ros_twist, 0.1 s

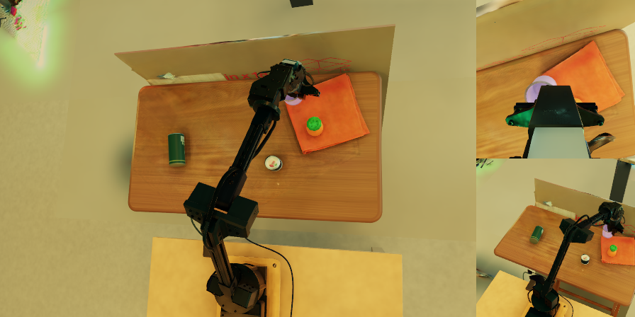R 411 -122 79, 11 -3 -99, -29 -96 0, 7. Camera 145 -252 879, 15 31 -94, 4 -95 -30

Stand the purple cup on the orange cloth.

twist: {linear: {x: -0.008, y: -0.117, z: -0.004}, angular: {x: 0.02, y: -0.08, z: 0.23}}
gripper: {position: 0.000}
